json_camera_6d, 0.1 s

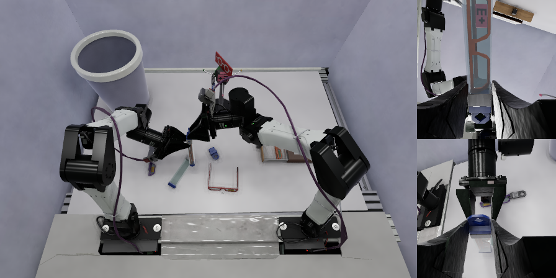R -61 -22 754, -99 11 12, 2 -68 73, 28. L -76 16 791, 88 36 32, 2 -69 72, 30. Camera 851, 0 -49 -87
{"right": {"position": [-0.061, -0.022, 0.754], "rotation": [-0.162, -0.723, -0.671, 0.016, -0.682, 0.731], "gripper": 0.028}, "left": {"position": [-0.076, 0.016, 0.791], "rotation": [-0.482, 0.625, 0.613, 0.023, -0.691, 0.722], "gripper": 0.030}}

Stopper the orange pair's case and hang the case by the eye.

{"right": {"position": [-0.061, -0.022, 0.754], "rotation": [-0.162, -0.724, -0.671, 0.015, -0.681, 0.732], "gripper": 0.000}, "left": {"position": [-0.077, 0.017, 0.791], "rotation": [-0.490, 0.630, 0.602, 0.018, -0.683, 0.730], "gripper": 0.000}}
